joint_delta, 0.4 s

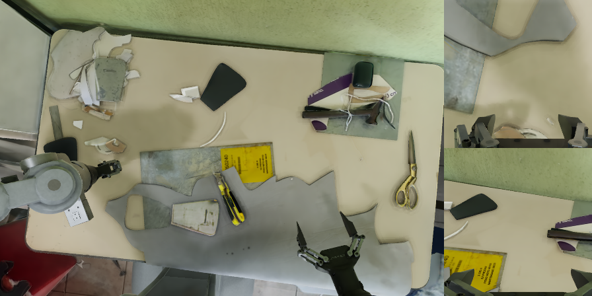R joints -121 73 70 136 20 -32 -38, 302 -323 197, 78 26 -57, 30 -95 -2, 102. L joints 146 39 -75 -116 13 5 56, 360 219 84, 7 3 -100, -40 92 0, 71. Camera 406 -91 914, 5 1 -100, 9 -100 0

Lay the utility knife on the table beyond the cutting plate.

L568646396637299461527487
